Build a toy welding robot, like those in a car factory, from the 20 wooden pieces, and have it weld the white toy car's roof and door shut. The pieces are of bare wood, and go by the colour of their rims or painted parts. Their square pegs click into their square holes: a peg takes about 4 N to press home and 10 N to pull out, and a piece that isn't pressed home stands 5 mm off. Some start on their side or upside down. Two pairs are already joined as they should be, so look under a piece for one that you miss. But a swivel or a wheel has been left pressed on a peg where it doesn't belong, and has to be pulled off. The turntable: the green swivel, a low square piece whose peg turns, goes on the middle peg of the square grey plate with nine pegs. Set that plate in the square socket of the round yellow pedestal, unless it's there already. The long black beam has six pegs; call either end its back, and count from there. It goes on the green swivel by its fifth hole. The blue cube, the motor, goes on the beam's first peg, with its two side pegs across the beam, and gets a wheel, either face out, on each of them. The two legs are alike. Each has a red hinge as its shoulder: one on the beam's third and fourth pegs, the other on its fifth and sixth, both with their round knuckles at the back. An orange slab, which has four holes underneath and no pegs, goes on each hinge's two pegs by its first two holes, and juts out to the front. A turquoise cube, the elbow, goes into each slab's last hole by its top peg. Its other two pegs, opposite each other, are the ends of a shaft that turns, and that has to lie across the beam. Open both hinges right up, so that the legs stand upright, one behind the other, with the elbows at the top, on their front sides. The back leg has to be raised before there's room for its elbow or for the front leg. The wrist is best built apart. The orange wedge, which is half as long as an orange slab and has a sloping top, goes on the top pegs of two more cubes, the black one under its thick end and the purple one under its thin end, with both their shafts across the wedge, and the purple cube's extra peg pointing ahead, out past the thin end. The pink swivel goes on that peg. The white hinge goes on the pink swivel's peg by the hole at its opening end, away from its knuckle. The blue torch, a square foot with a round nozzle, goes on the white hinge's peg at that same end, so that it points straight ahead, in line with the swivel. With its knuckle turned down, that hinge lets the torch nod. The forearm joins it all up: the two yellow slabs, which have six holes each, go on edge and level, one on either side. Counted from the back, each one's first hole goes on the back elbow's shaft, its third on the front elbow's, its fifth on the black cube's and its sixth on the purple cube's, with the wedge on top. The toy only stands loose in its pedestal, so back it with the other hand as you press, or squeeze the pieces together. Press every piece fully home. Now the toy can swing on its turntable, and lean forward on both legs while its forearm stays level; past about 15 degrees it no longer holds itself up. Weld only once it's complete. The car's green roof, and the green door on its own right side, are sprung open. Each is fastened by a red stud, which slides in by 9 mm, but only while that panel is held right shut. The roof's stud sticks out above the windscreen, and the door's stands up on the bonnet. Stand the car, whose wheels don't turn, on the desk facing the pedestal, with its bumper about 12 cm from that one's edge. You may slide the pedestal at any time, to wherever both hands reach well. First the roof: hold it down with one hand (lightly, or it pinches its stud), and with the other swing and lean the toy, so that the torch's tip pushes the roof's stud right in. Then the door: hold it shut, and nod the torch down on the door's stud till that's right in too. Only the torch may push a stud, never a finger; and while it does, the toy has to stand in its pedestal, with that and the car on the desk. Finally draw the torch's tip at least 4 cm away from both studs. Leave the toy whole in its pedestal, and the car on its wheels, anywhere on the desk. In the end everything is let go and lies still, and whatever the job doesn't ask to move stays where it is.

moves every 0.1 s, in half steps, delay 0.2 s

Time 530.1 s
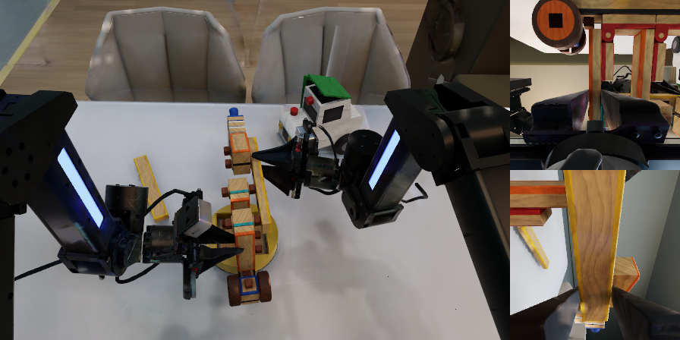C549 R497632372402499520501400500031 L493640332596527512488499599015

R502498502
hold
R502496502
R501496504
R502496502
R502494502
R500494502
R499496504
R499496504
R499498504
R500498502
R498496502
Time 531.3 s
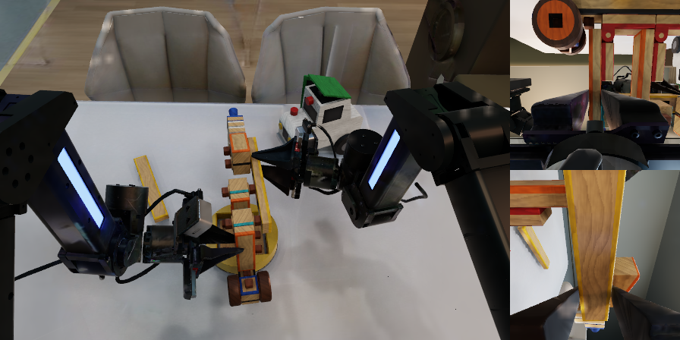C549 R497632372402499520501400500031 L493640332596527512488499599015

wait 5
R498496500
R500496500
R500496498
R499498494
R499498494
